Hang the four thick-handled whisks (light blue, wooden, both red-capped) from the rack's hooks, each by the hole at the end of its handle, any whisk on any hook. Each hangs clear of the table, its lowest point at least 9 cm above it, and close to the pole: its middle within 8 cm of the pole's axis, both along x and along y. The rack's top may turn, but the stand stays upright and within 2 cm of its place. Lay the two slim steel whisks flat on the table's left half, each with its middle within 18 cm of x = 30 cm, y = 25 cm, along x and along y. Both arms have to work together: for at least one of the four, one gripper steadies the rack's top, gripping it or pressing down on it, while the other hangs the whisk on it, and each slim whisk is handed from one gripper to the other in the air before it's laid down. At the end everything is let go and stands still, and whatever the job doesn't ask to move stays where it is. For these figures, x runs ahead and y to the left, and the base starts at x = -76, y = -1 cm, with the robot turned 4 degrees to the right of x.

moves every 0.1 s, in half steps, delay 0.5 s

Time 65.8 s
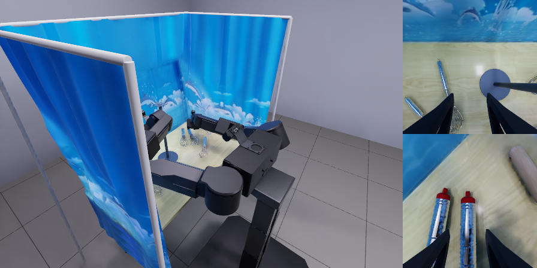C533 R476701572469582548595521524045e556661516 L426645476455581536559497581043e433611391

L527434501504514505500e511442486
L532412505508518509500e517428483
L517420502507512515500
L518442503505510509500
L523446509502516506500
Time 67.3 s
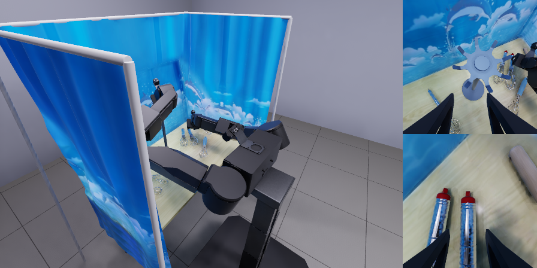C533 R476701572469582548595521524045e556661516 L442609490465570562587499550043e438589390

L495496519504506502500
L490500516503504500500
L493500516
L493500514501504502500
L496498514
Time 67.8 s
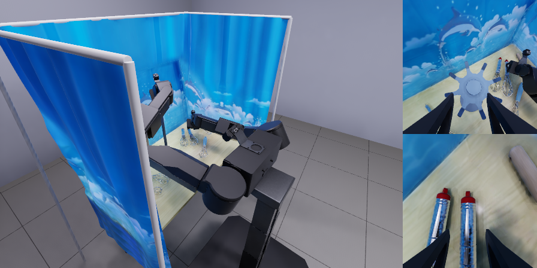C533 R476701572469582548595521524045e556661516 L440606498469566568591499542043e439591393

L495504509501502502500
L496504508
L497504503
hold
hold
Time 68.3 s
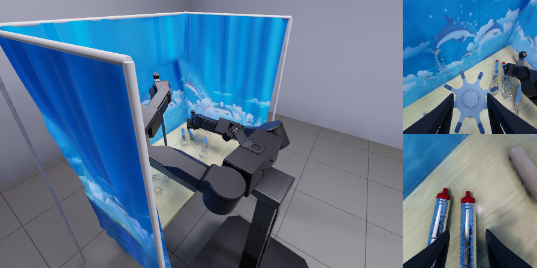C533 R476701572469582548595521524045e556661516 L439607502472565570592499538043e439592395

hold
R499504498 L500498500
R497508497 L500500500
R499514496 L502502499
R498520494 L502506499
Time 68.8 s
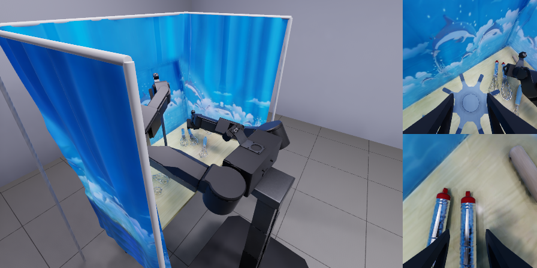C533 R476701572469582548595521524045e556661516 L439608503472565571593499538043e439593395

R495520491 L502506499
R494522489 L500508497
R495522491 L500506497501498502500
R498526491 L499506496
R500530490 L503510495
R498534488 L503510495
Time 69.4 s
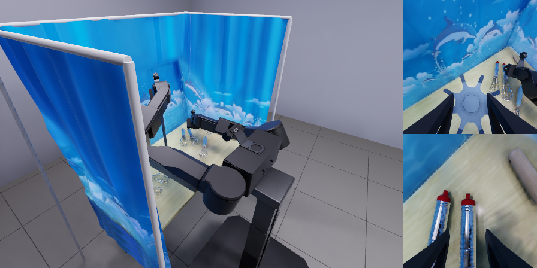C533 R475701573469582549595521524045e556661516 L439608503472565571593499538043e439593395

R498532488 L502508496
R498532488 L502508496
R498532488 L502508496
R498532488 L501508494
R498532488 L501510494
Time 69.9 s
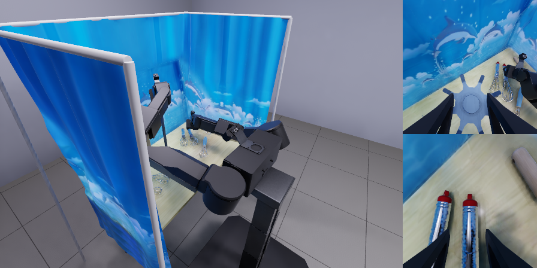C533 R474703573469581550595522525045e555662515 L439609503471564571592499539043e439594396

R500532490 L498510494
R500528490 L498510494
R500526487 L496510493
R500524490 L495512494
R500522490 L495516494
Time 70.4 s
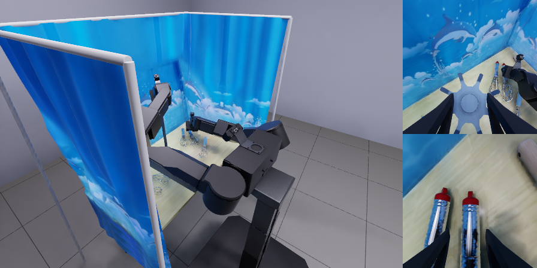C533 R473706573469581549594522525045e554663514 L439609503471564571592499538043e439594396

R501520489 L495516494
R501518489 L496516493
R501518489 L496516493
R500514490 L496518493
R499506496 L495518494
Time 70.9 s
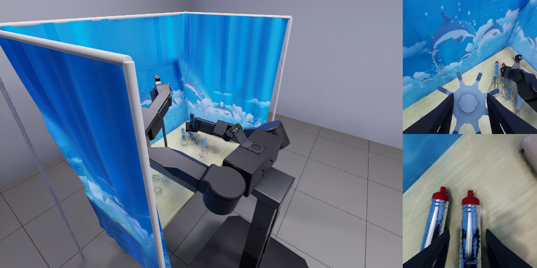C533 R473707573469581549595522524045e553664514 L440611503471564572592499538043e438595396

L495516494
L494518492
L494516492
L494516492
L495516494
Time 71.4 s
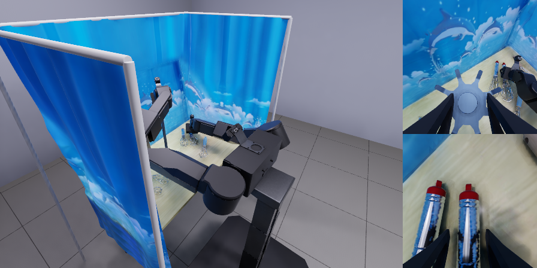C533 R473710571469582548595521524045e553665513 L440613503471563572593499538043e438597396

L494516492
L495516494
L495516494
L500500500500500500500
hold
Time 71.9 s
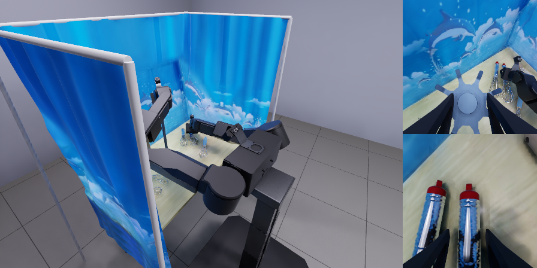C533 R473710571469582548595521524045e553665513 L440613503471563573593499538043e438597396

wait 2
R500500500500500500460 L500500500500500500477
R500500500500500500460 L500500500500500500477
R500500500500500500469 L503500500500500500487
R500500500500500500476 L503500500500500500495
R500498500500500500476 L504502502500502500495
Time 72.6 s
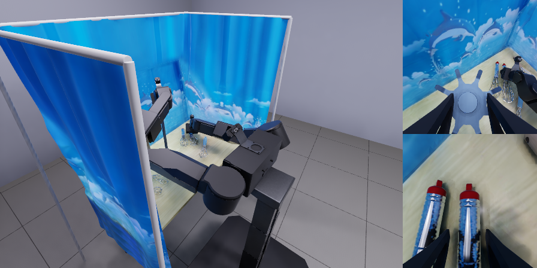C533 R473710571469582548595521524045e553665513 L440613503471562573593499538043e437597395

R500500500500500500476 L504500502500502500495
L503500500500500500505
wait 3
R500490500 L503500500500504500500
R500482500
R499460498504498499490 L500500500500508500500
R500444497507498499490 L500500500500514500500
R495428488517494499490 L496500498500516497500
R499414486524494498490 L493502498500516497500
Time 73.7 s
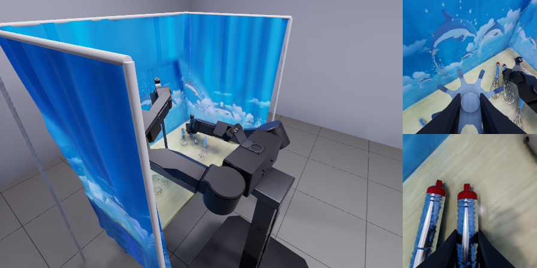C533 R473710571469582548595521524025e553665513 L439613503471562573593499538025e437597395

R496412473534490498490 L492502499499516496500
R491416461540488498490 L492502499499516496500
R491424448542486497490 L490502498499516496500
R493430447542486497490 L490502498500516497500
R496434444540486496490 L492502499500516497500
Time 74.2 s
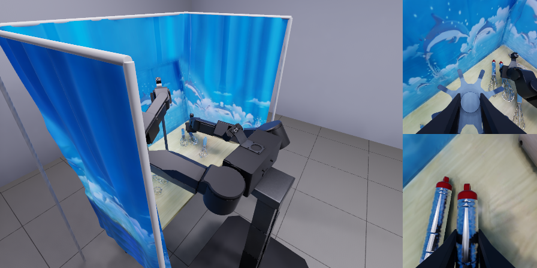C533 R474702567472581552595518525025e554664514 L441612503479561576597501526025e436598393

R500438446540488496490 L492502499500516497500
R501436448540488496490e505484509 L490502500499516496500
R504430451537488495490e503480510 L489502499499514496500
R502450467523492499490 L489502499499508496500
R507448474524492498490 L490502498499508498500
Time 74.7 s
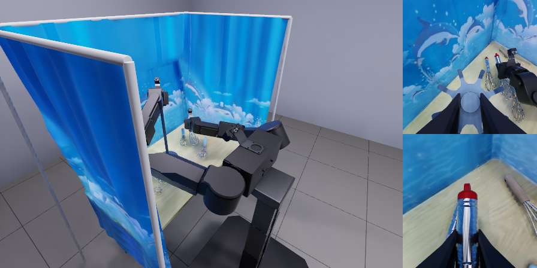C533 R473684558470559575594505534025e557662516 L441612502492562578600501509025e434600390

R514432473532492498490 L493500498499512498500
R509436477527490498490e513482510 L490502498500510497500e496514501
R511436476527492498490e516492507 L489502499499508496500e497516503
R523436474527496501490 L492502499500512497500
R520450474522492498490 L490500500499510498500
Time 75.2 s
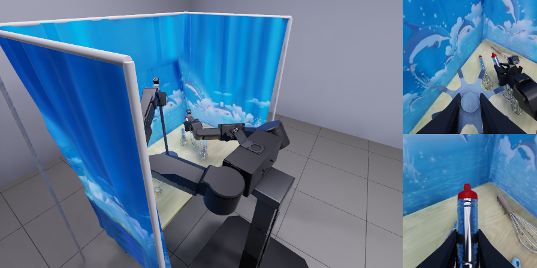C533 R475674547468540586592492538025e557659518 L441612503502562579600501497025e434602389

R520446474525492495490e526500507 L487502500499508498500
R518420472533492499490e528508503 L491502502499510498500
R519440476521494504490 L493500504500510497500
R520454471522496498490 L493500504500510497500
R515440465527496496490 L493502504500512497500
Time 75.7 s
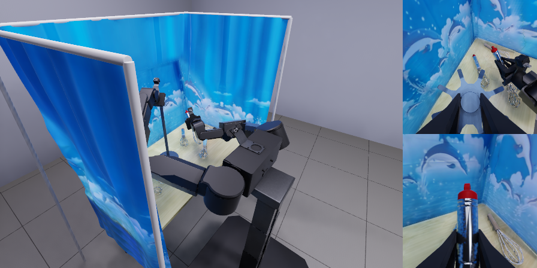C533 R478660541463521591589481540025e559655520 L441613502511562578599501485025e433603389

R509448467523494497490e515520496 L493502504499508498500
R498452460523496494490e503534487 L491502505497508497500
R495450453522500498490 L494502502499512498500
R481460446519496495490 L493502504500510497500
R474460443519498492490e468528480 L495500504500510497500
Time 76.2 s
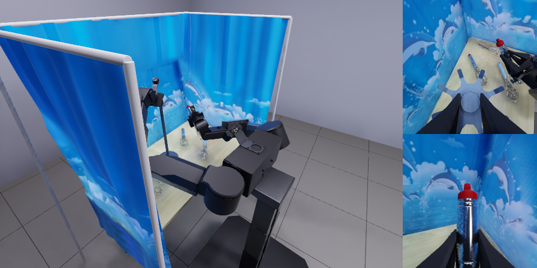C533 R481645534460499592587469537025e563656520 L441613501520562576596501473025e434604390

R470458442522502489490e460536473 L495502504499510498500
R467456434517500496490 L494502505499510498500
R466466437518500490490 L494500502499508498500
R468460439522502489490e453522471 L493502504499506498500
R466456440524500491490e454530466 L494500502499508498500
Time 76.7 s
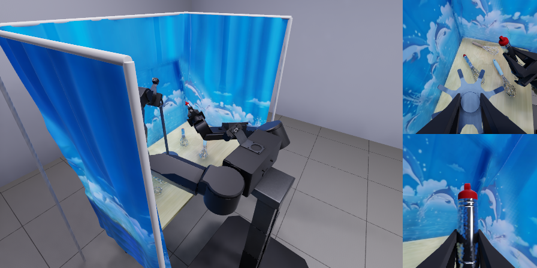C533 R479634525461483591583452527025e560660518 L441613502528562573593501464025e434604393

R481472461507500499490 L494500502
R489486470507502496490 L493502504
R491480474512502495490e481524477 L491502502500500500500
R487478472512500495490e480534470 L491502502
R491488476503500500490 L493500504
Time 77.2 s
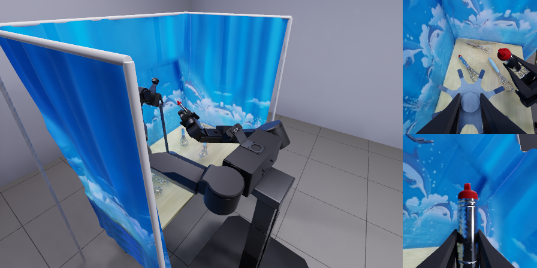C533 R470625510461471587579441516025e550665512 L442613502535562570589501455025e435604395

R493488479506500498490 L493500504499500498500
R497484487507500499490e490526475 L493500504
R496486483507500499490e489538465 L491500502
R499496486 L491500502
R497492484504500499490 L491502502
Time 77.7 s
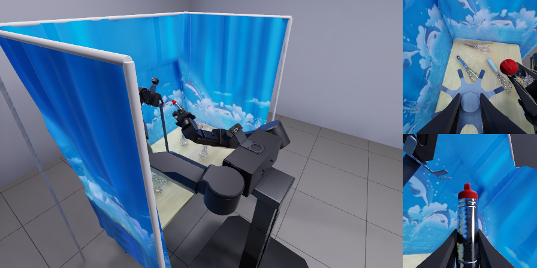C533 R466622504461467586576436510025e543671505 L442613502536562570589501454025e436604396

R500482487507500499490e490526472 L491502502
R501486489e490536462 L491500502
R506498495495500504490 L491500502
R506498498 L491500502
R507490499 L491500502
